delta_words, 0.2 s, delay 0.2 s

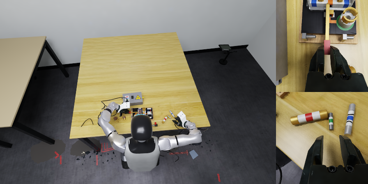R 286 1143 446, -53 63 57, 74 1 67, 25. L -93 1142 512, 65 76 2, 2 1 -100, 10. Camera 1181, -1 85 53, 100 1 0

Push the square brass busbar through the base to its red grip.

R right 0 tipaway 0 open 1 L right 7 down 5 near 3 tipnear 1 tipleft 1 close 10
